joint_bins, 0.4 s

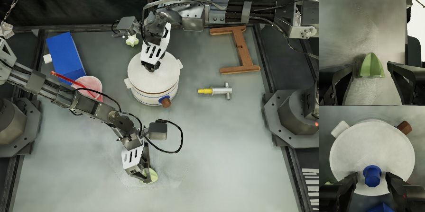R joints -18 20 -9 -1 68 2, 153 -7 134, 6 17 -98, -94 33 0, 47. L joints -9 20 26 -72 28 45, -163 16 33, -50 -46 -73, -82 -1 57, 50. Camera -317 -14 778, 44 -1 -90, -3 -100 0

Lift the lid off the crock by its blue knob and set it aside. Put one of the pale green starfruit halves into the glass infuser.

128 128 128 128 128 128 16 128 128 128 127 128 128 44
